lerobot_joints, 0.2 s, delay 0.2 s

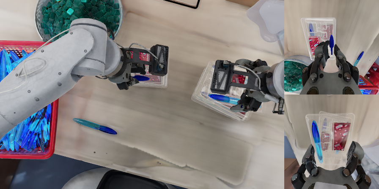R joints -15 -44 4 -85 -32 -48 50, 431 -165 119, -1 35 -94, 100 3 0, 106. L joints 53 -66 -45 -85 53 -42 -67, 406 87 61, 6 -36 -93, -98 -20 1, 12. Camera 232 22 926, 15 4 -99, 26 -97 0
{"right_j1.pos": -14.6, "right_j2.pos": -43.7, "right_j3.pos": 3.6, "right_j4.pos": -85.2, "right_j5.pos": -31.9, "right_j6.pos": -48.1, "right_j7.pos": 50.2, "right_grip.pos": 88, "left_j1.pos": 52.6, "left_j2.pos": -65.6, "left_j3.pos": -44.6, "left_j4.pos": -84.6, "left_j5.pos": 52.9, "left_j6.pos": -42.2, "left_j7.pos": -67.0, "left_grip.pos": 10}

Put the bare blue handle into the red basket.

{"right_j1.pos": -14.6, "right_j2.pos": -43.7, "right_j3.pos": 3.6, "right_j4.pos": -85.2, "right_j5.pos": -31.9, "right_j6.pos": -48.1, "right_j7.pos": 50.2, "right_grip.pos": 86, "left_j1.pos": 50.6, "left_j2.pos": -63.5, "left_j3.pos": -42.6, "left_j4.pos": -86.4, "left_j5.pos": 49.9, "left_j6.pos": -40.3, "left_j7.pos": -67.2, "left_grip.pos": 9}
